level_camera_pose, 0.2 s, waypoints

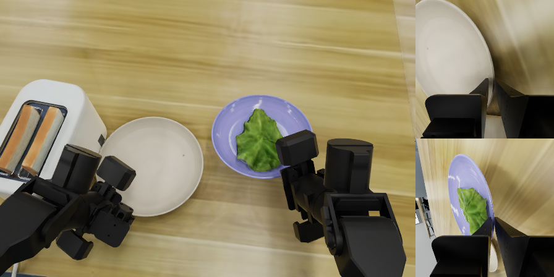R 141 616 235, -25 74 63, 26 68 -69, 3. L -185 696 201, 24 91 34, -52 41 -75, 6. Camera 728, 0 89 45, 100 0 0
R535654309475574563526568431003 L454674300524591534448541425006

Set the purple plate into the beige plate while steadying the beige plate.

R518654309459571557541570441000 L454674300524591534448541425000
